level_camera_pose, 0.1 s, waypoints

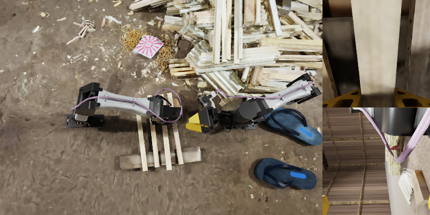R 107 677 141, -99 1 -12, 1 100 0, 91. L 18 946 209, 15 99 5, 98 -15 12, 23. Camera 1031, 0 96 28, 100 0 0
R527669285401501488501600500091 L504736302515599505598485512023

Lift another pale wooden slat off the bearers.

R527669285401501488501600500092 L507724302542591507590458511012
